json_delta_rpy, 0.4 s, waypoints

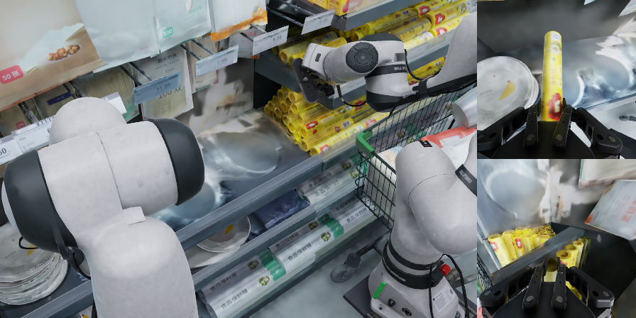R 545 -513 274, 70 -32 -63, 66 -3 75, 25. L 536 250 130, 41 -19 -89, -28 -96 7, 48. Camera -264 384 1052, 58 -45 -68, -61 -79 0

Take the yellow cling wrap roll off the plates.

{"left": {"position": {"x": 26.8, "y": -84.2, "z": -58.4}, "rotation": {"roll": 1.6, "pitch": 3.1, "yaw": 16.2}, "grip": 0.09}}
